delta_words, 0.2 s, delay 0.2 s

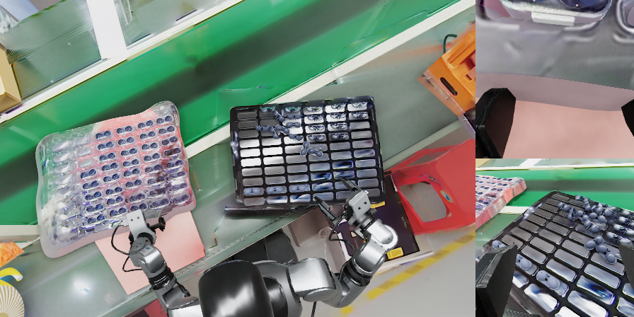R 213 875 93, -62 30 72, 77 8 63, 80. L -325 1069 7, -16 85 50, 94 -2 34, 79. Camera 1084, -3 98 20, 100 4 0

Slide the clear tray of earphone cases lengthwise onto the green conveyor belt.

R right 0 L left 2 up 5 away 56 tipaway 1 ccw 2 tipleft 1 open 1
